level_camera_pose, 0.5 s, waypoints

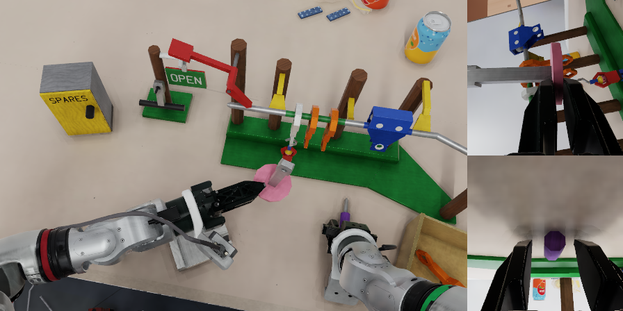R 183 650 205, 12 79 60, -98 0 19, 34. L 34 533 224, 93 5 37, -11 98 16, 7. Camera 662, 0 89 46, 100 0 0
R546663301512579560402500519034 L509633306593505537489598516007

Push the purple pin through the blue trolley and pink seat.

R546663302512579561402500519031 L509633306593505537488598516000
